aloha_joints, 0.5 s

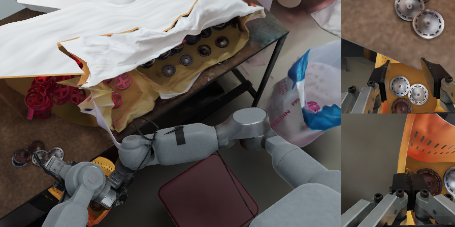R joints -3 86 -53 70 12 -23 -53, 396 266 -70, -13 57 -81, 89 43 16, 3. L joints -19 -29 63 -110 -136 3 -75, 539 323 55, 46 25 -85, 50 -87 1, 39. Camera 115 174 1124, 36 -23 -91, -53 -85 0
[-0.332, -0.513, 1.098, -1.918, -2.380, 0.056, -1.314, 0.39, -0.046, 1.495, -0.920, 1.227, 0.210, -0.404, -0.926, 0.03]

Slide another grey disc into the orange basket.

[-0.392, -0.410, 1.171, -2.029, -2.275, 0.096, -1.225, 0.37, -0.044, 1.492, -0.924, 1.230, 0.216, -0.407, -0.922, 0.00]
